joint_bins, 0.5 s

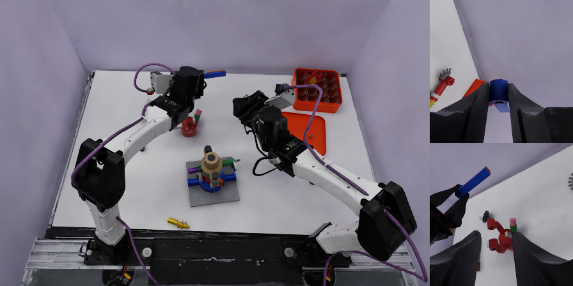R joints 37 79 54 13 25 48, 382 -71 275, 96 20 -17, 4 -74 -67, 34. L joints -31 105 86 -6 -28 -100, 504 61 264, 93 0 -37, 37 -6 93, 20. Camera -166 15 965, 51 0 -86, 0 -100 0

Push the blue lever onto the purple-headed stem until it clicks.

123 133 124 149 145 151 102 105 141 132 167 110 131 0
